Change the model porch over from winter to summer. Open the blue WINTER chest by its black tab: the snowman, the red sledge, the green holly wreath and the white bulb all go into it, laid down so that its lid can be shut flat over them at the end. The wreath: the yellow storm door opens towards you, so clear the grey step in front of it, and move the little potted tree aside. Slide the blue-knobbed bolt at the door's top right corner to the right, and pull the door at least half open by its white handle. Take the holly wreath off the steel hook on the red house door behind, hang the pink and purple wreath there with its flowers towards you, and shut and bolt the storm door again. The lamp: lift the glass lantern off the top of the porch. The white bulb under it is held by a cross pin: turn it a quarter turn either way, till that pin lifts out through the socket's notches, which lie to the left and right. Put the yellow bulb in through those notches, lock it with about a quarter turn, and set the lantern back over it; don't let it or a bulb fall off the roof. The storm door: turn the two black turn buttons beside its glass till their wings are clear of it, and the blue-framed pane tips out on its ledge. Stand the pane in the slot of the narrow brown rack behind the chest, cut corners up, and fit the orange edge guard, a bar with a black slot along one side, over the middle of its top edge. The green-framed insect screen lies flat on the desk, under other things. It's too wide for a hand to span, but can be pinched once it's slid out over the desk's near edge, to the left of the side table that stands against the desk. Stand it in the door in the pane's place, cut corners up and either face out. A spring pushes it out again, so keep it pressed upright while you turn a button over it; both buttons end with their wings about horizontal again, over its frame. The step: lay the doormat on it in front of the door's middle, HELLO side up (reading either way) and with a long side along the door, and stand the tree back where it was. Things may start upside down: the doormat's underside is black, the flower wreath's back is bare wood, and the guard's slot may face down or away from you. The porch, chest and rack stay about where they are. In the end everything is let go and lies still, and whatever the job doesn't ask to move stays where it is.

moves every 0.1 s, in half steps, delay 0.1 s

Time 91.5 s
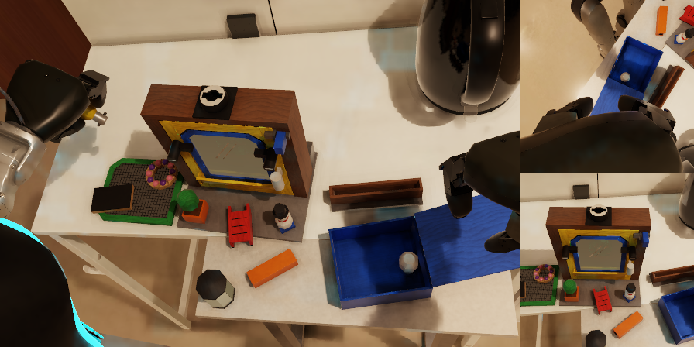C559 R528629304470594482450501586032e530586248 L415627355486584552570471566022e378601289

L550438497539526520490
L551440495538526522490
L551444495536526521490
L555448492537528519490
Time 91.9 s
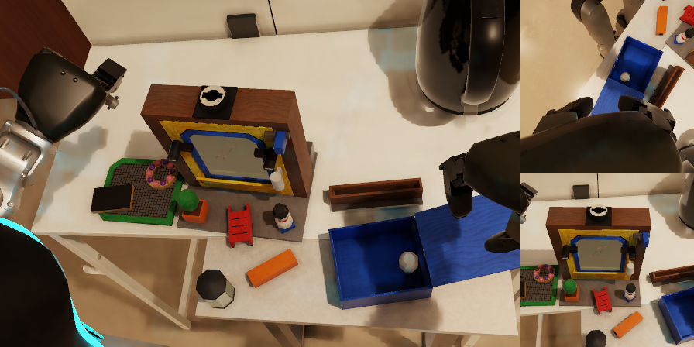C559 R528629304470594482450501586032e530586248 L424618354486570570582469548022e379600290

L553454491536528521490
L554456490536528521490
L553458489536528521490
L554462487537528519490
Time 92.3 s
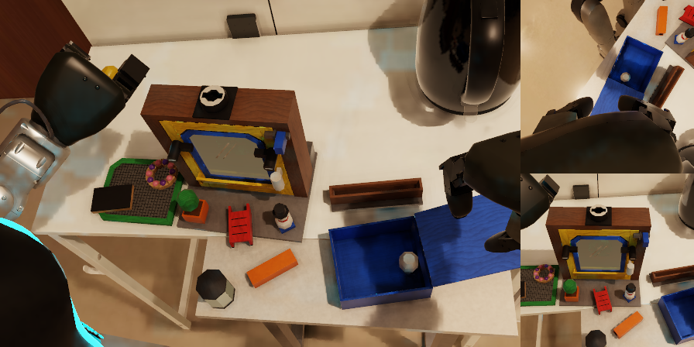C559 R528629304470594482450501586032e530586248 L433613352490554584592473528022e380601293

L553466489536528521490e511514513
L554470487535528520490
L550472489536528521490
L547474490536526521490
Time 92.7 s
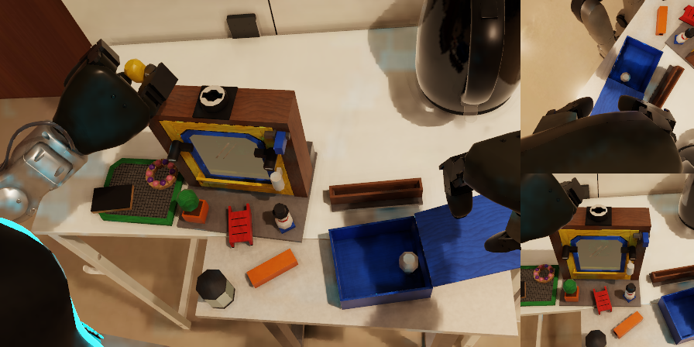C559 R528629304470594482450501586032e530586248 L442609350500536593598482507022e382602295

L550484489535528520490
L551490488534528522490
L547496490530526520490
L540498491527522518490
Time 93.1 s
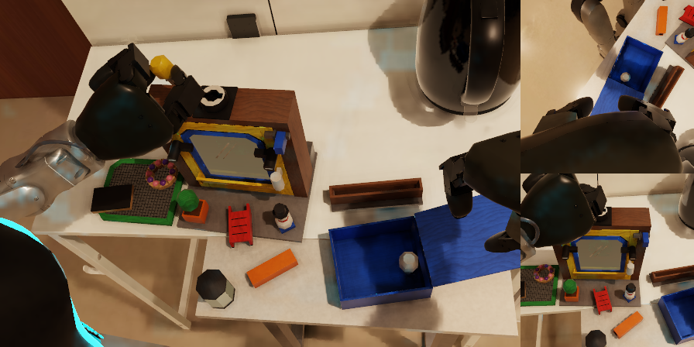C559 R528629304470594482450501586032e530586248 L451609347514520597599496487022e385604298

L533500496523516513490
L520494498517510507490
L517494498513508505490
L515494497511508504490
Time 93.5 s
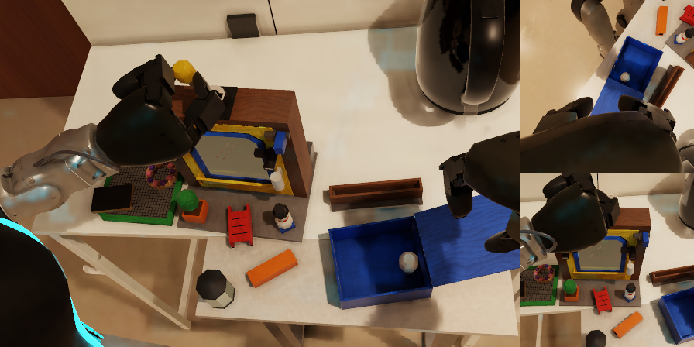C559 R528629304470594482450501586032e530586248 L455611347520512597598504479022e387605300

L517494498511510504490
L517494498511508504490
L517494498511508504490
L517494498511508504490
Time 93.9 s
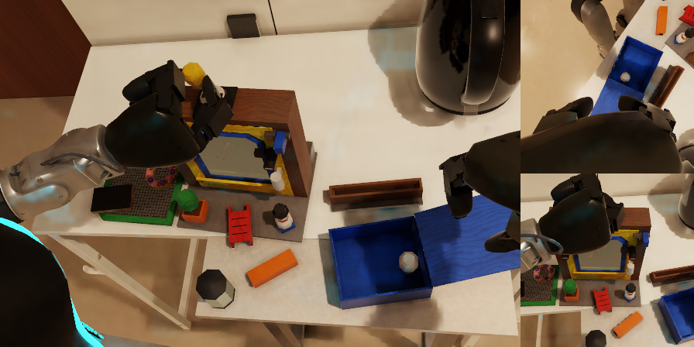C559 R528629304470594482450501586032e530586248 L458612346525508596596509474022e389605301

L512492500511506502490
L506490501507504500490e504488505
L502488501e502488504
L502486501
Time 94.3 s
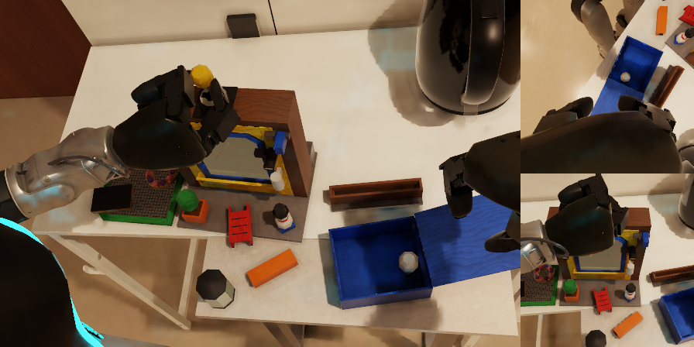C559 R528629304470594482450501586032e530586248 L459612346528505596595514472021e389605302

L499490502
L499488502
L499488502
L499492502
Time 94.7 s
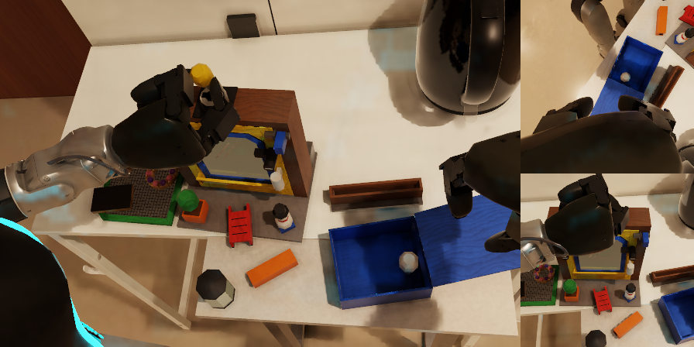C559 R528629304470594482450501586032e530586248 L459611346528505596595512472021e390604302

L500496500
hold
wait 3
L502506497499484502490
L503512495498468503490
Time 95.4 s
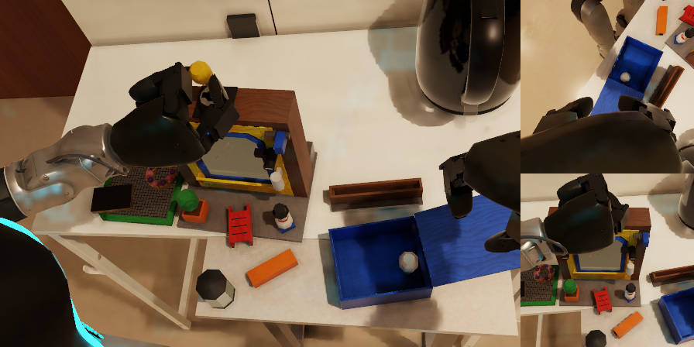C559 R528629304470594482450501586032e530586248 L459611346525505597596511475021e390604302

L505516491499472506490
L505520491499482506490
L503514495500492504490
L505516496
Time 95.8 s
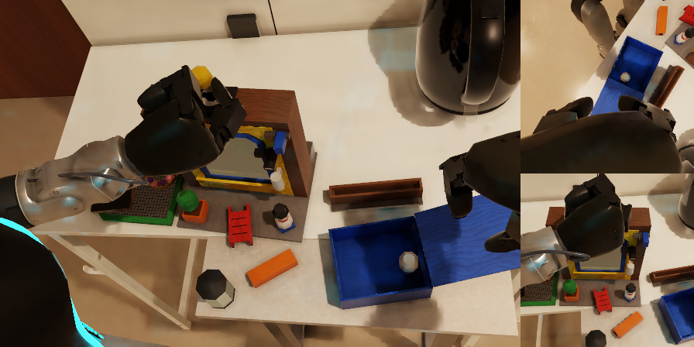C559 R528629304470594482450501586032e530586248 L459613345511507599599512489021e391605303

L503518495e504494505
L504516498e506490506
L502510497
L500508500
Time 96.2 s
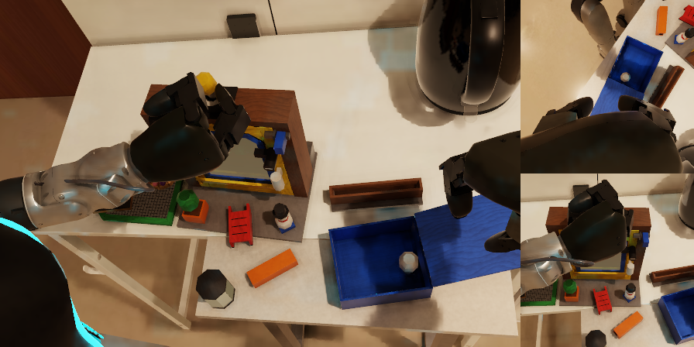C559 R528629304470594482450501586032e530586248 L460615345511507599599513488021e392605303

hold
hold
hold
hold
L501502498
